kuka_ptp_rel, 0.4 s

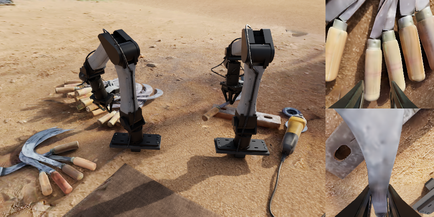R joints 3 96 66 -68 1 61, 255 -208 122, -14 -2 -99, -84 -53 13, 24. L joints 50 91 51 -47 13 77, 194 398 82, 19 -11 -98, -45 -89 1, 37. Camera -742 54 701, 84 6 -54, 7 -100 0

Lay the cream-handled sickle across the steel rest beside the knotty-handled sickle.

R: PTP_REL {A1 -11.00, A2 -3.15, A3 -4.40, A4 3.71, A5 2.42, A6 -12.22}
R: GRIP(0.0)
L: PTP_REL {A1 -0.22, A2 -0.40, A3 -0.03, A4 -0.17, A5 0.18, A6 -0.10}
L: GRIP(36.5)
